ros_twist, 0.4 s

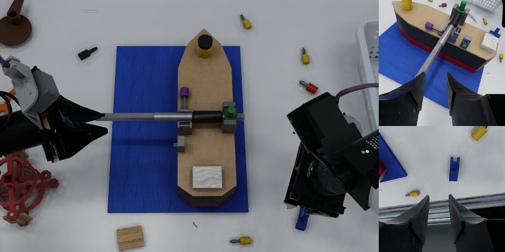R 183 -181 83, 17 4 -98, -27 -96 -9, 28. L 290 150 152, 41 -89 -17, -88 -44 16, 29. Camera 4 4 860, 37 0 -93, 2 -100 1

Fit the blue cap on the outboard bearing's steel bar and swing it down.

right_twist: {linear: {x: -0.002, y: -0.001, z: -0.018}, angular: {x: -0.01, y: 0.01, z: -0.02}}
right_gripper: {position: 0.028}
left_twist: {linear: {x: -0.008, y: 0.003, z: -0.026}, angular: {x: -0.02, y: -0.01, z: 0.00}}
left_gripper: {position: 0.029}
